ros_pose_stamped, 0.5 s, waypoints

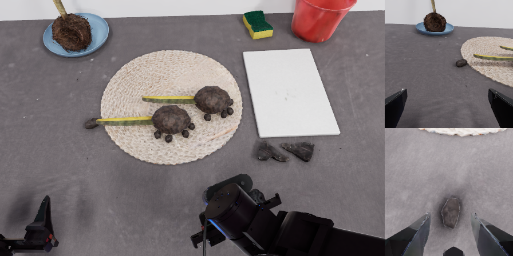R 239 -70 42, 52 21 -82, 38 -92 0, 45. L 235 294 113, 97 -5 -24, -4 -100 6, 92. Camera 75 -4 602, 53 -1 -84, -3 -100 0
right_pose: {position: {x: 0.2387, y: -0.0699, z: 0.0418}, orientation: {x: -0.936, y: -0.187, z: -0.291, w: 0.056}}
right_gripper: {position: 0.0448}
left_pose: {position: {x: 0.2355, y: 0.2945, z: 0.1128}, orientation: {x: 0.787, y: 0.003, z: 0.616, w: 0.033}}
left_gripper: {position: 0.0915}

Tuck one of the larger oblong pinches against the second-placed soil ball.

right_pose: {position: {x: 0.2462, y: -0.0676, z: 0.0157}, orientation: {x: -0.938, y: -0.180, z: -0.292, w: 0.054}}
right_gripper: {position: 0.0456}
left_pose: {position: {x: 0.2355, y: 0.2946, z: 0.1130}, orientation: {x: 0.787, y: 0.003, z: 0.616, w: 0.033}}
